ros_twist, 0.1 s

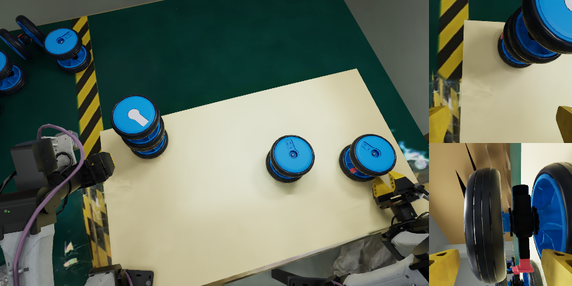R 345 -507 90, 94 33 -2, -4 5 -100, 66. L 288 347 286, 55 -2 -83, 27 -94 20, 86. Camera 109 26 956, 35 2 -93, 5 -100 0

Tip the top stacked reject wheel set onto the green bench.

right_twist: {linear: {x: -0.013, y: -0.075, z: 0.017}, angular: {x: -0.06, y: 0.11, z: -0.11}}
right_gripper: {position: 0.067}
left_twist: {linear: {x: 0.045, y: -0.041, z: -0.013}, angular: {x: -0.86, y: -0.39, z: 0.67}}
left_gripper: {position: 0.081}
